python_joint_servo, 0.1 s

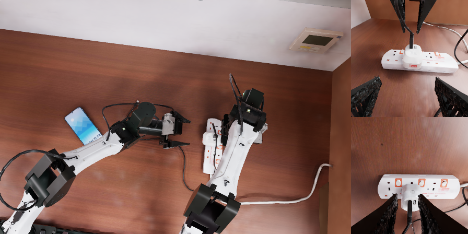R joints -18 131 119 -79 -1 69, 420 -385 94, -1 3 -100, -100 -5 1, 28. L joints -40 146 104 15 45 19, 414 -244 71, 4 -95 -32, -100 -5 2, 73. Camera 235 -231 963, 25 4 -97, 14 -99 0
right.servo_j([-0.316, 2.289, 2.073, -1.376, -0.021, 1.201])
right.gripper.move(0.028)
left.servo_j([-0.705, 2.541, 1.810, 0.258, 0.778, 0.330])
left.gripper.move(0.073)

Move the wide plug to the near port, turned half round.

right.servo_j([-0.286, 2.256, 1.995, -1.333, -0.002, 1.248])
left.servo_j([-0.750, 2.649, 1.987, 0.197, 0.758, 0.310])
left.gripper.move(0.072)
